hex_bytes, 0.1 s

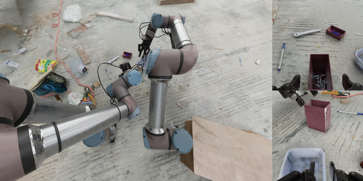R 33 671 588, -38 74 -56, -76 9 64, 31. L -88 631 386, -24 78 58, 93 1 38, 84. Camera 754, -2 94 34, 100 2 0

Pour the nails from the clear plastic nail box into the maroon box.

83B7F77BF800800800A3881D7FD76E7FF71D7FF09C
